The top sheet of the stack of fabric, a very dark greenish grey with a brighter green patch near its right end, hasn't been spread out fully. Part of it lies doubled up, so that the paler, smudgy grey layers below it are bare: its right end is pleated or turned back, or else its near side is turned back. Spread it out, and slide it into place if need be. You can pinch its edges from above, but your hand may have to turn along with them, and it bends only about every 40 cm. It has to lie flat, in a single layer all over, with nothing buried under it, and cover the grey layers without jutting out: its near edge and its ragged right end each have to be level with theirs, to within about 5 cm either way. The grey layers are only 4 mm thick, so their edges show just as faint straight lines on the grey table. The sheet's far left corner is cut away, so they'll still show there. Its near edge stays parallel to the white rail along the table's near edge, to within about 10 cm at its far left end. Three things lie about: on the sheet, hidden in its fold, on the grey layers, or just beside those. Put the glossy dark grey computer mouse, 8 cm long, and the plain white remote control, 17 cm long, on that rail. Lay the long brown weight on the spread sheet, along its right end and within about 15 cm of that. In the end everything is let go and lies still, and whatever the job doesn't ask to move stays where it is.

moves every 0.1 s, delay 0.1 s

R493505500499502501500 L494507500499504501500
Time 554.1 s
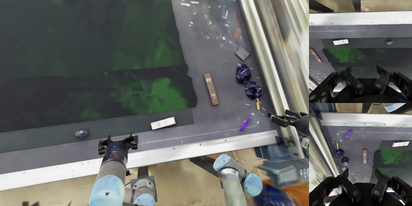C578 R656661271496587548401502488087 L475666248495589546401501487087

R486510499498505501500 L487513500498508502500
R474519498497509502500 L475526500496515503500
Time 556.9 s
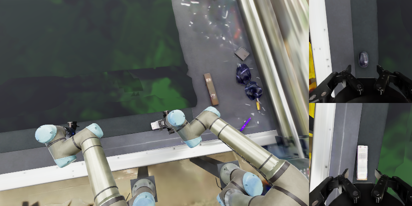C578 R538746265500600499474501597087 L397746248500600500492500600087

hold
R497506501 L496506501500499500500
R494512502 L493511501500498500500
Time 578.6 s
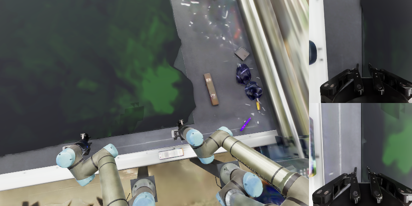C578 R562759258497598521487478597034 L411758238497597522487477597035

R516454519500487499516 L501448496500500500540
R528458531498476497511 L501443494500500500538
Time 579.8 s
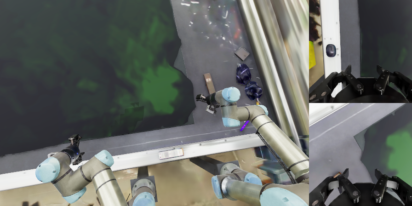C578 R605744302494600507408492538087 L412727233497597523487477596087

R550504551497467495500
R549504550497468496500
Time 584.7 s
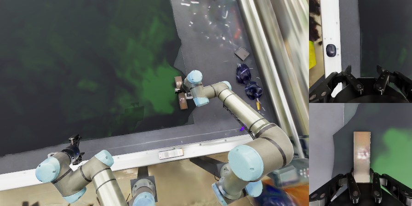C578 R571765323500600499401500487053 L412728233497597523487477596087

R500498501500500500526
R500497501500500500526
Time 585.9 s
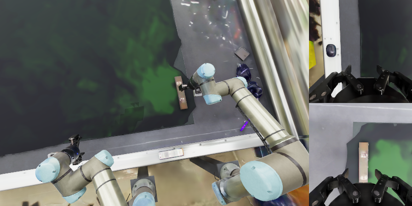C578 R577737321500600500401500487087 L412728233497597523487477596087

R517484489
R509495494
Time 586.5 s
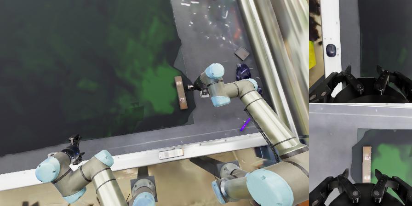C578 R582731317500600500401500487087 L412728233497597523487477596087

R500502500
hold
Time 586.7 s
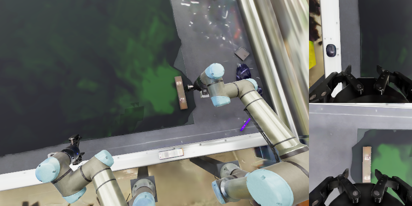C578 R582731317500600499401500487087 L412728233497597523487477596087

hold
hold
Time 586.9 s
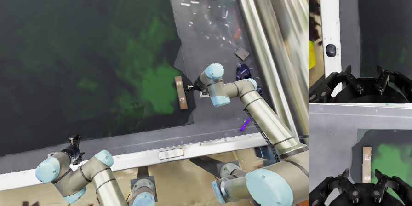C578 R582732317500600499401500487087 L412728233497597523487477596087

hold
hold
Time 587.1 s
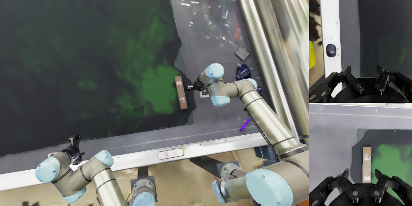C578 R582732317500600499401500487087 L412728233497597523487477596087

hold
hold
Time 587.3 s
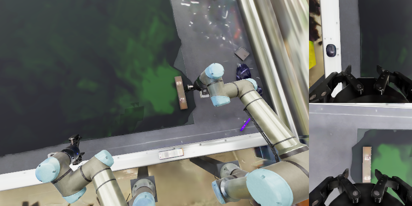C578 R582732317500600499401500487087 L412728233497597523487477596087

hold
hold
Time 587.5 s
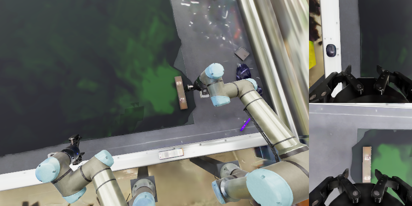C578 R582732317500600499401500487087 L412728233497597523487477596087

hold
hold
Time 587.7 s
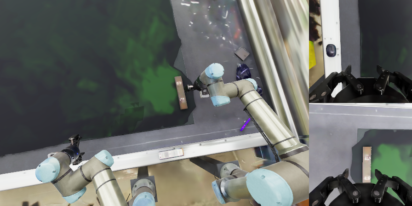C578 R582732317500600499401500487087 L412728233497597523487477596087

hold
hold
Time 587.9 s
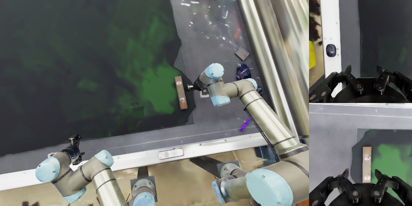C578 R582732317500600499401500487087 L412728233497597523487477596087

done
